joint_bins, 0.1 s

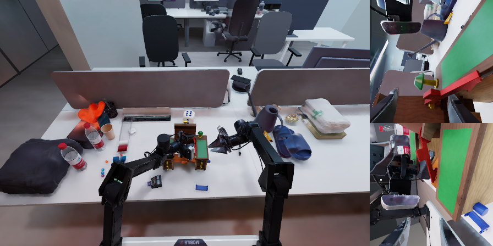R joints 4 121 111 -78 -63 1, 408 -122 194, -6 89 -45, 2 -45 -89, 34. L joints -25 117 74 35 36 84, 475 -32 175, 47 -88 -12, -26 0 -97, 60. Camera -57 29 865, 69 -2 -72, -2 -100 1

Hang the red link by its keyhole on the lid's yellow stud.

128 128 128 128 128 128 102 128 128 129 127 129 128 186
